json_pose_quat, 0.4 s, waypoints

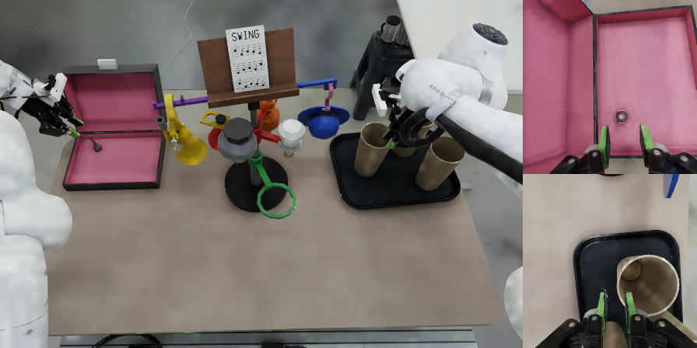R 591 -331 202, 5 26 -96, 100 3 6, 24. L 721 521 113, 1 -50 -87, -100 -1 0, 37. Camera -1 -8 982, 54 0 -84, -2 -100 -1
{"right": {"position": [0.591, -0.331, 0.202], "rotation": [0.074, -0.689, -0.712, -0.111], "gripper": 0.024}, "left": {"position": [0.721, 0.521, 0.113], "rotation": [0.180, 0.687, -0.680, 0.182], "gripper": 0.037}}

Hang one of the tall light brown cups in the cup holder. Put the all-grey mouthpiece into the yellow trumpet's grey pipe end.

{"right": {"position": [0.597, -0.321, 0.156], "rotation": [0.076, -0.692, -0.709, -0.112], "gripper": 0.025}, "left": {"position": [0.725, 0.496, 0.063], "rotation": [0.179, 0.685, -0.682, 0.183], "gripper": 0.036}}
